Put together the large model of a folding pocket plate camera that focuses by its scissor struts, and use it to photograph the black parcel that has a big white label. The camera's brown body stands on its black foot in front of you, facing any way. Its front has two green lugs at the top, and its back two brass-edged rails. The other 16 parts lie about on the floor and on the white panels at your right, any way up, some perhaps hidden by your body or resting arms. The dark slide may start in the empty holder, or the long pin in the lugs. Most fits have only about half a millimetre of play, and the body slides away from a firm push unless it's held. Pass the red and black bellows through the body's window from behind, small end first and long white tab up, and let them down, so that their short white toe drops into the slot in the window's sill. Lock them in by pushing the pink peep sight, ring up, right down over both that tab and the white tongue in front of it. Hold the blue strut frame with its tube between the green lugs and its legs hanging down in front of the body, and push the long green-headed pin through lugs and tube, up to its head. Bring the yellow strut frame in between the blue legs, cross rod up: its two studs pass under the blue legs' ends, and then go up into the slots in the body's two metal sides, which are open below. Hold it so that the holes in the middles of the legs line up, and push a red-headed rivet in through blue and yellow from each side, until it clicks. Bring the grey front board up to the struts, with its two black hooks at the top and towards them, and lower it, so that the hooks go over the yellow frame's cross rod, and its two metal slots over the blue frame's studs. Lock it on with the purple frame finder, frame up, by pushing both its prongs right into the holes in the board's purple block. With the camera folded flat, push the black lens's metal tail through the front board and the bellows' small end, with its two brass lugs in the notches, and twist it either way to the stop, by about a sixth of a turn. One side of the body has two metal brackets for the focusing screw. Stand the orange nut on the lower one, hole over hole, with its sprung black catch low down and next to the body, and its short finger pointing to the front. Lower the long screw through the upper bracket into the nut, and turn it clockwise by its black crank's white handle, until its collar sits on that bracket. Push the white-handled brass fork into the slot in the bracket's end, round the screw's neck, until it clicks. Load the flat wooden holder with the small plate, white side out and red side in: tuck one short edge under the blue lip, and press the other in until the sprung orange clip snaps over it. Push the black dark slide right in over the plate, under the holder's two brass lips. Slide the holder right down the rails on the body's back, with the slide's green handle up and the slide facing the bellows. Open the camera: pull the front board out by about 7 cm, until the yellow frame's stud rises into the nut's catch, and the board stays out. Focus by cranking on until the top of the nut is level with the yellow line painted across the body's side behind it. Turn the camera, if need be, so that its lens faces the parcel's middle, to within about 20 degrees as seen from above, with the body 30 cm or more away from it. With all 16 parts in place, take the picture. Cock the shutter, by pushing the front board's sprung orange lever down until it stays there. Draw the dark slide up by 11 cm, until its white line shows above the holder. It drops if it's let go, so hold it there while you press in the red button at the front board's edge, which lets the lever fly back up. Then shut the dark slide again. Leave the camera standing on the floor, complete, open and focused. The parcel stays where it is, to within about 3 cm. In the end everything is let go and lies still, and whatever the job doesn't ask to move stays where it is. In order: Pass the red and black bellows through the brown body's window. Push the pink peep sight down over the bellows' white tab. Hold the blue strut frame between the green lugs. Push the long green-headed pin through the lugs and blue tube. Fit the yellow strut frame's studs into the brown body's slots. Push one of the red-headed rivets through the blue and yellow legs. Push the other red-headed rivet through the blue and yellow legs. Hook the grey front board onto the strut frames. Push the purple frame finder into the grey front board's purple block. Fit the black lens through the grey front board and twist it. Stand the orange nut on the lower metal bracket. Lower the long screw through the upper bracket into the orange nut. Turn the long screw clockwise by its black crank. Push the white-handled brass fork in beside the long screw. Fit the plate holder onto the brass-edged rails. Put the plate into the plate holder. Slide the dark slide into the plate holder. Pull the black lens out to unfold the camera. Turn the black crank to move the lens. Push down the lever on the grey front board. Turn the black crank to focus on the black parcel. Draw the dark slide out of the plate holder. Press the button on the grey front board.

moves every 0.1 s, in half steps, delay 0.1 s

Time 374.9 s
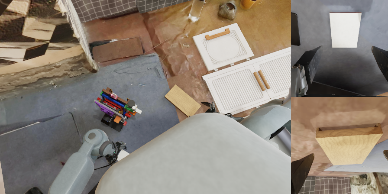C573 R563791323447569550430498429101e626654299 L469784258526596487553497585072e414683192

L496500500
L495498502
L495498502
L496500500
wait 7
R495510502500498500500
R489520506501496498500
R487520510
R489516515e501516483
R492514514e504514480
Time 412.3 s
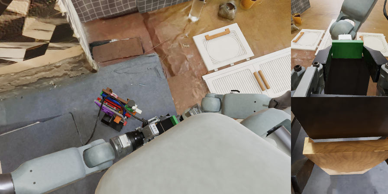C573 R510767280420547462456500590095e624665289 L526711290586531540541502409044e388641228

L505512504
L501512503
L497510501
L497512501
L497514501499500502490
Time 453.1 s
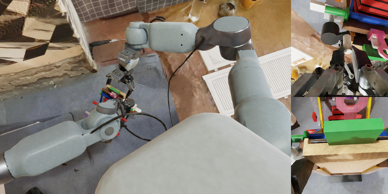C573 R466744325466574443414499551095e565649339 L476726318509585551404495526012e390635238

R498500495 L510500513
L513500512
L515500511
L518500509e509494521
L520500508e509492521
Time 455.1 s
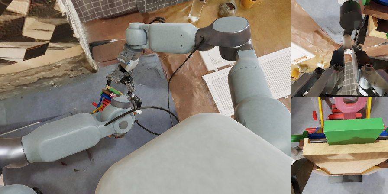C573 R465744323466574442414500550095e565650339 L486726321509585552403495525012e396638249

R502500505 L523500475
R501500507 L519502475
R501500507 L516502476
R501500507 L512502477
R501500507 L507502477
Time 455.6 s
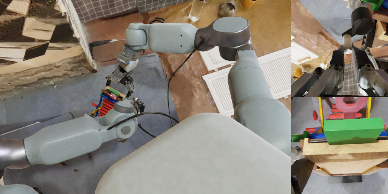C573 R465744323466574442414500550095e565650339 L489726317510585552403496526012e397639249

R503500508 L505500476
R501500507 L502500479
R501500507 L499500482
R501500507 L499500482
R501500507 L496500483
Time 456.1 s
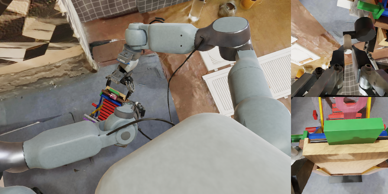C573 R465744323466574442414500550095e565650339 L489726313511585551404496526012e396639247

R501500507 L493500484
R501500507 L493500486
R502500505 L490500487
R502500505 L490500487
R500500504 L487500488
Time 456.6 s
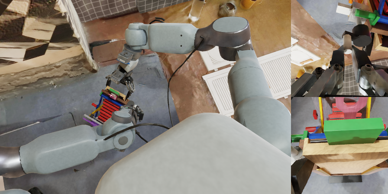C573 R465744323466574442413500550095e565650339 L487726310511585551404496526012e394638244

R500500504 L487500490
R502500505 L486500492
R502500505 L491500496
R500500504 L494500498
R500500504
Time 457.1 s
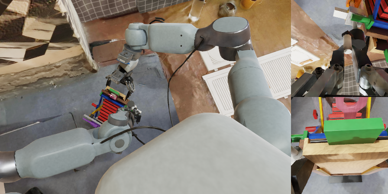C573 R465744323466574442413500550095e565650339 L485726308511585551404497526012e393638241

R502500505
R502500505
R500500504
R500500504
R502500505
R502500505
R500500504
R500500504
R502500505
R502500505
R500500504
R500500504
R502500505 L500500500500500500514
R502500505 L500500500500500500513
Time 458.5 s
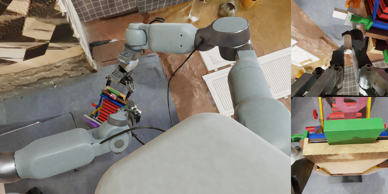C573 R465744323466574442413500550095e565650339 L485726308511585551404497526013e392638241

R500500504 L500500500500500500511
R500500504
R502500505
R502500505
R500500504
R500500504 L499480491
R502500505 L495462481
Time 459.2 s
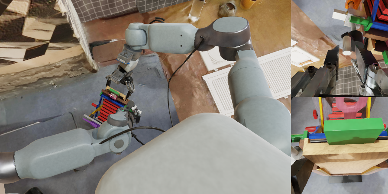C573 R465744323466574442413500550095e565650339 L484725307510586551403496526024e391636239

R502500505 L489436463
R500500504 L484420448500498500500
R500500504 L477426441496494498500
R502500505 L469440440494494500500
R502500505 L459488453493490501500
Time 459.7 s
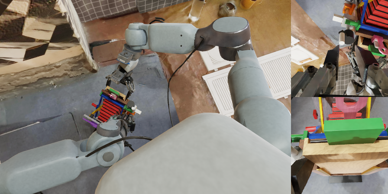C573 R465744323466574442413500550095e565650339 L478710294508588547402497522024e387629231

R500500504 L460528466491488501500
R500500504 L469538475489490500500
R502500505 L471544482491490501476
R502500505 L466554482489490500476
R500500504 L465562479487488499486
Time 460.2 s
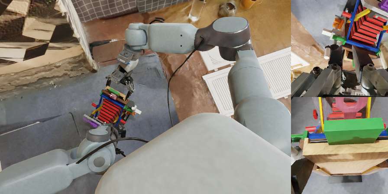C573 R465744323466574442413500550095e565650339 L469719288504591542401498513000e384629222

R500500504 L462560482488486502500
R502500505 L463562479488488502500
R502500505 L464558481489488500500e500522474
R500500504 L477538486494492500500e499518480
R500500504 L482530491496494500500
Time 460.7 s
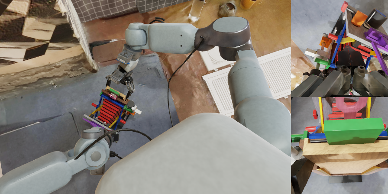C573 R465744323466574442413500550095e565650339 L461732284499594534400498504000e384632217

R502500505 L484528491494494500500
R502500505 L480530490494494500500
R500500504 L484526491496496500500
R500500504 L489522491496496500500
R502500505 L492518493
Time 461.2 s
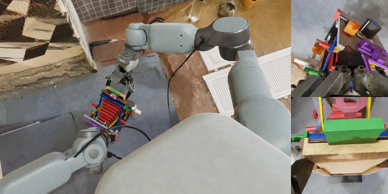C573 R465744323466574442413500550095e565650339 L457737283498595531400498500000e384634215

R502500505 L492516493496496500500
R500500504 L492516493
R500500504 L493514497
R500500504 L493512495498498499500
R502500505 L496508494
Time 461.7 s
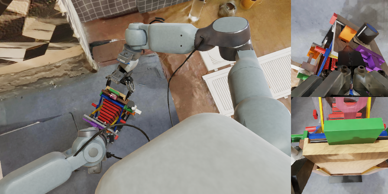C573 R465744323466574442413500550095e565650339 L455740282497596529400498498000e384635215

R502500505 L500506496
R500500504 L502504496
R500500504 L502504496
R500500504
R500500504
R500500504
R500500504
R500500504
R500500504
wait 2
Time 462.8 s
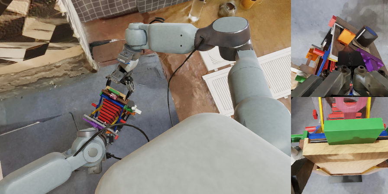C573 R465744323466574442414500550095e565650339 L455741281497596528400498497000e384635215

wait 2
L498516504
L499534508
L498544506
L498546506
L497538503
